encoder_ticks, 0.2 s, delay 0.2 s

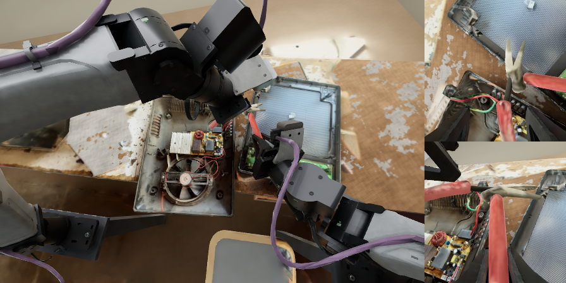R joints 60 95 30 42 30 27, 274 -95 115, 83 43 -34, 37 -90 -24, 14. L joints -54 125 116 -51 -7 9, 339 -28 173, 40 -34 -85, -83 -53 -18, 45. Camera 103 -27 513, 36 11 -93, 12 -99 -7
2732,3131,2386,2527,2390,2356,14,1434,3466,3372,1473,1968,2147,45

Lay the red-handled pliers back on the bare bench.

2723,3137,2399,2511,2453,2362,0,1450,3453,3369,1432,1992,2098,45
